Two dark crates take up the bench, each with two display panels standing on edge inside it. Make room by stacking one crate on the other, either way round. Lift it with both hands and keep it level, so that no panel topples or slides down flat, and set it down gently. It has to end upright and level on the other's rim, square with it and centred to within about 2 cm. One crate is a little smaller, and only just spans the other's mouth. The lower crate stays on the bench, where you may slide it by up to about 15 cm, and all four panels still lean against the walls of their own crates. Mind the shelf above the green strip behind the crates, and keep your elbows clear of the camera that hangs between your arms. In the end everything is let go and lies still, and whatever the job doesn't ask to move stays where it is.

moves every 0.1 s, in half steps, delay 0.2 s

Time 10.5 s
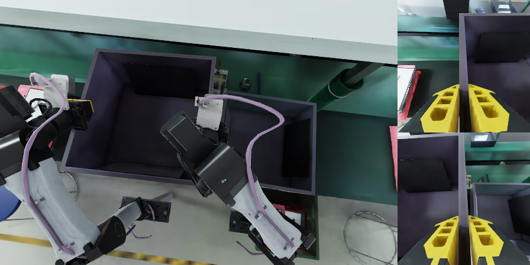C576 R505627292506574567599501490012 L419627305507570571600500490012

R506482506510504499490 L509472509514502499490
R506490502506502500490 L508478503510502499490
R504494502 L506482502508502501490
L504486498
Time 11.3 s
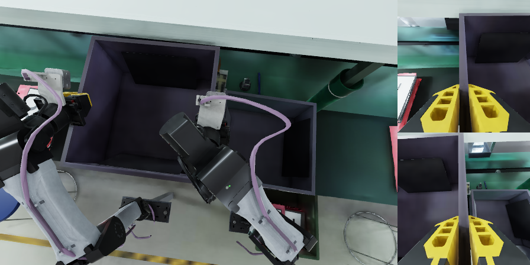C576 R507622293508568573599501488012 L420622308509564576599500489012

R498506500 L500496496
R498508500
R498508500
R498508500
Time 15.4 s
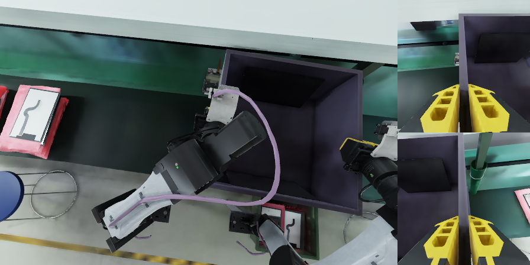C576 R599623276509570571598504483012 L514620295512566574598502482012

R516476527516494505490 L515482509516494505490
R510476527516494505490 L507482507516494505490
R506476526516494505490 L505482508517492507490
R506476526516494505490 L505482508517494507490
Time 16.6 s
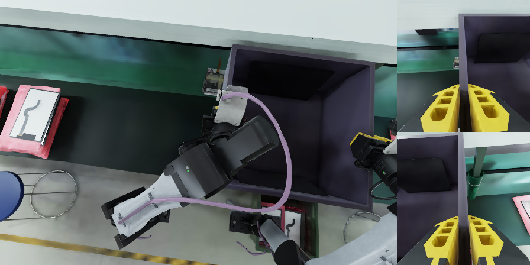C576 R603619279509565575599504486012 L518617296511561578599501485012

R490504497499500508490 L492508503499500508490
R490506497499500508490 L490508501499500508490
R490506497499500508490 L490510501499500508490
R490506497498500506490 L490510501499500508490
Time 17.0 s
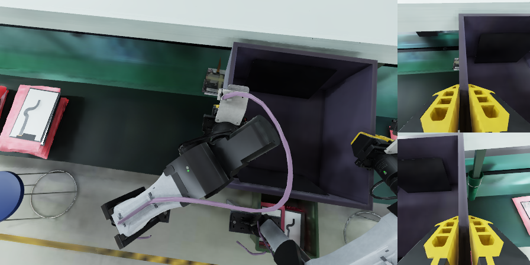C576 R604619279509564576599504485012 L518616296511560579599502485012

R490506497498500506490 L490510499499500508490
R488504497498498506490 L488508497496500506490
R490504497498500506490 L488506497496498506490
R490504497500500506490 L488506497496498506490
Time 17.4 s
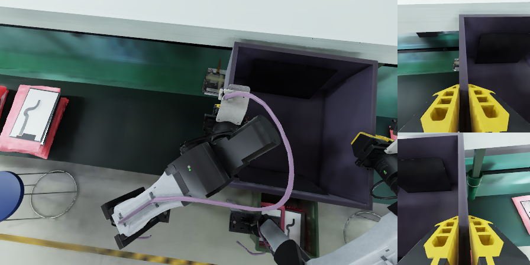C576 R604619279509565576599504485012 L518616297511559580599502485012

R492502497 L490506497496498506490
R492500499 L490506497496498506490
R492496501 L492504497
R496494502 L494504500
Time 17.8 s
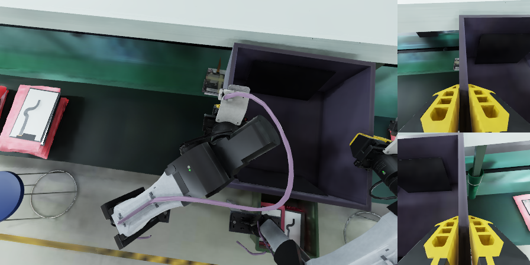C576 R603620279508566575599505485012 L518617297510560579599503485012

R500494504 L498506502
R502494504 L502510504
R504496506 L504512504
R504494506 L504512504
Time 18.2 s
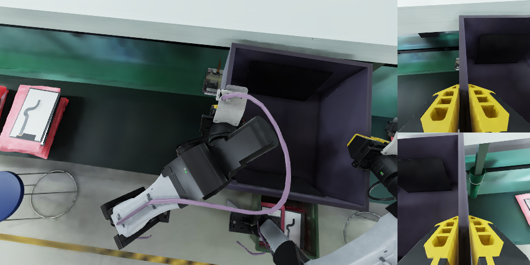C576 R602620278507566575599506485012 L516616296509560579599504485012

R504492504 L504510504
R504492504 L504510504
R504492504 L504510504
R506500506502500498490 L506518504498500498490
R510510505500500496490 L510526505
R515520507496500496490 L515536507494500496490
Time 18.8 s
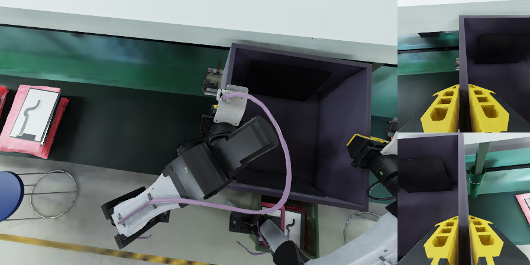C576 R602621279507566575599507485012 L516616296509560579599505485012

R512526505490500497490 L515538507488500497490
R510528503486500497490 L512542505486502497490
R508536503484500497490 L511548507482502497490
R508540501484500497490 L510552503482502497490
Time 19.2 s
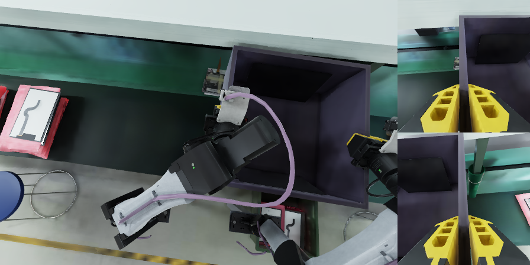C576 R604623280507567574599506485012 L518619297509561579599504485012

R506542500484500499490 L508552499482502499490
R504538498486500499490 L506548498484502499490
R502532498488500497490 L502542498486500499490
R500528498490500499490 L498538496488500499490
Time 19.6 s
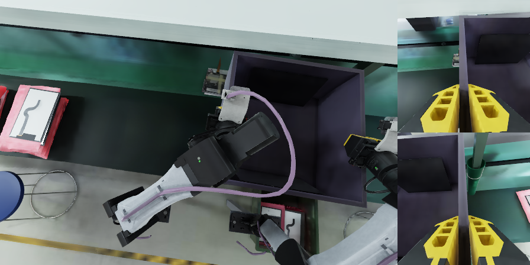C576 R605629280507571570599505484012 L520625298510565575599504484012

R498526496490500497490 L496534494488500499490
R498524494490498497490 L495534492488500499490
R495530490486500499490 L493538489486500499490
R495532488484500499490 L493540487484500499490
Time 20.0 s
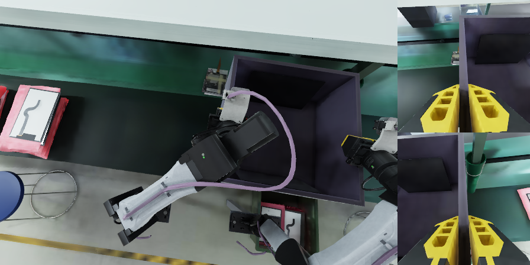C576 R606632280507573568599505484012 L521629299509567573599503484012

R495536486484500499490 L493540487482500501490
R495536484482500501490 L495540486482500501490
R495538484482500501490 L495540486480500502490
R495536484482500501490 L495540486482500501490
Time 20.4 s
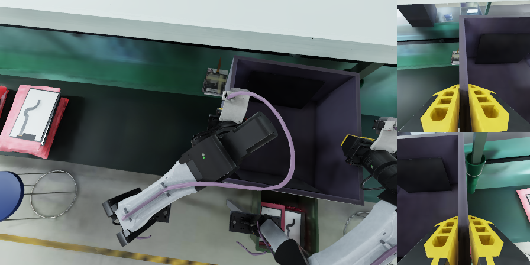C576 R606632280508572569599504484012 L521630299510567574599503484012

R495536484482500501490 L495538486482500501490
R495528484484500501540 L495530486484500501540
R495520484488500501540 L495522486488500501540
R496494470496498496540 L493502491494500500540
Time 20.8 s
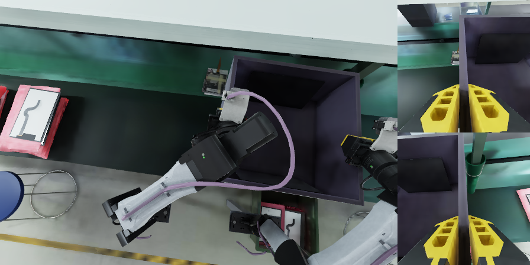C576 R606632281508572569598505483017 L521630299510567573599503484017

R496476450497496488540 L494484494502500500540
R496458430503496484539 L490470501506500502539
R497448418505496482520 L486468505510498505520
R499454408503496484500 L479470512511498507500
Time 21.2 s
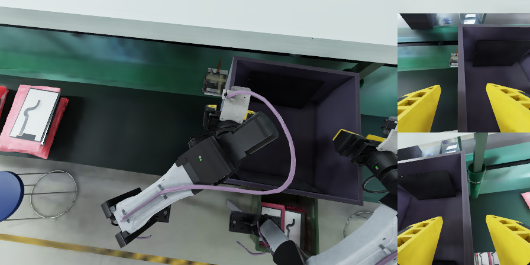C576 R605625281506564577598512483083 L522625299513564576599499484083

R501462406501494486500 L475476518511498509500
R502492420493492491500 L475494518505498510500
R499516438485492493500 L475500514501498510500
R495536456480490498500 L471506510499498508500
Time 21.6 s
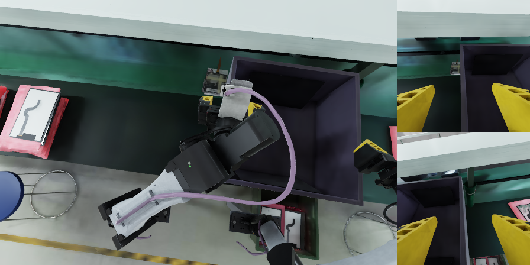C576 R608607269512548587598508482094 L521614300515555582599498483094

R501544464478492500500 L473508508496498506500
R507550467476496500500 L476514506494498506500
R510554469476498500500 L478522506493498507500
R510552469476498500500 L482528505491498509500
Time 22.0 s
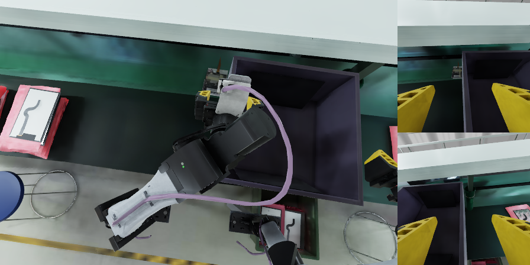C576 R607602264511542590599506485094 L519610302515550585599499483094

R512548469476500500500 L482528505491498509500
R512548471476500500500 L482528505491500509500
R510556477474500502500 L482528503491498507500
R506560479472500502500 L484530503491498507500
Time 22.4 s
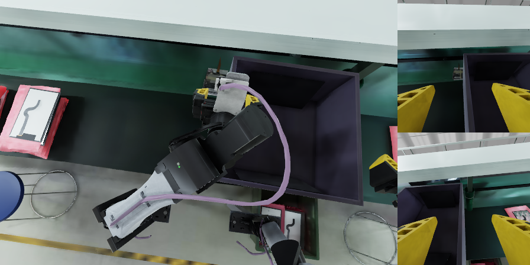C576 R608600261511540591599506486094 L518609303515549586599500483094

R507562483472500502500 L488534501489500507500
R509560483472502502500 L490540501489500509500
R511560483472502502500 L490544503487500509500
R511560483472502502500 L490544503487498509500
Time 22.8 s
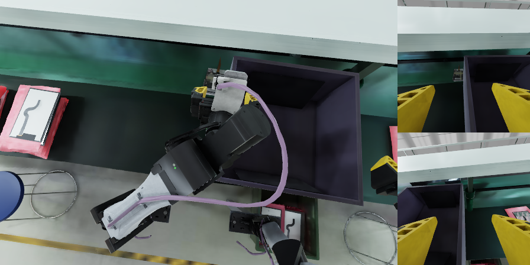C576 R608600261510539591599506487094 L517607303515547587599499483094

R509558483474502500500 L494536500489500507500
R505548482476504498500 L498528496490500505500
R499538482480502498500 L502524496490502505500
R499530486484502499500 L500512496
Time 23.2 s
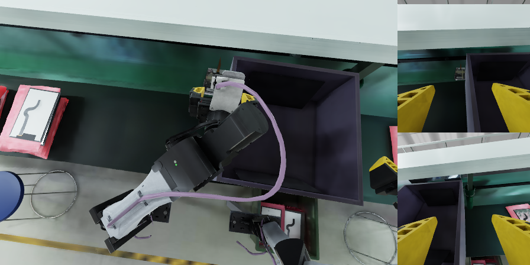C576 R609603261509543590599507487094 L515610304513550586599502484094

R497522490490500499500 L500504498
R500512496
R500506498 L502496502
L504496504
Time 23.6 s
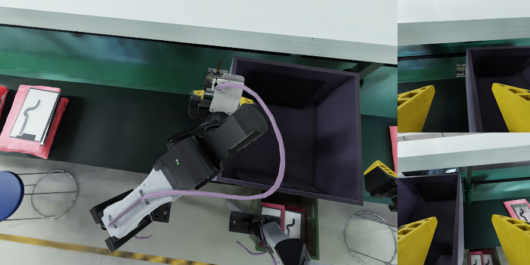C576 R609607259510549587599505485094 L515613303512553584599503484094

L504500504
L504504504
L504508504
L504506504
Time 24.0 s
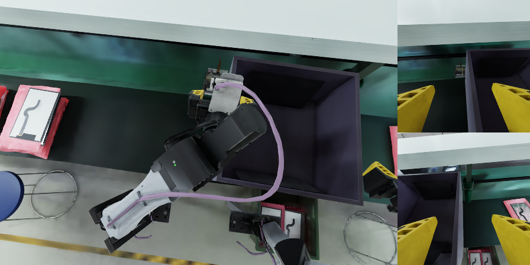C576 R609608258510551586599504486094 L515611303513553584599502484094

L504506504
L502502502
hold
hold
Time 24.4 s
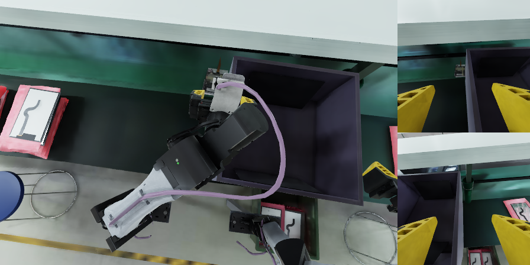C576 R609608258510551586599505486094 L515612303513553584599502484094

hold
hold
hold
hold
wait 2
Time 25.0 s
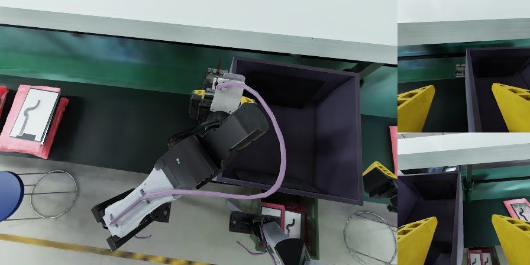C576 R609608259510550586599505486094 L516612303513553584599502484094

hold
hold
hold
hold
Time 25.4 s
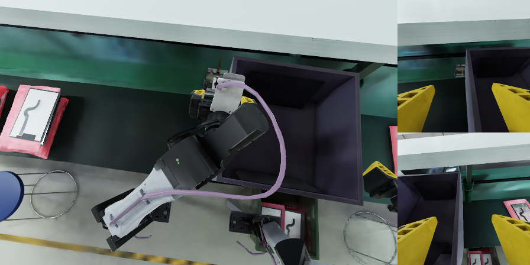C576 R609607259510550586599505486094 L516612303513553584599502484094

hold
hold
hold
hold
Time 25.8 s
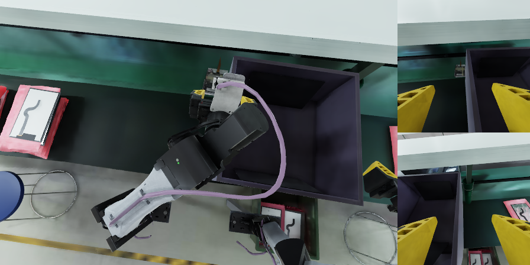C576 R609607259510550586599505486094 L516612303513553584599502484094

done
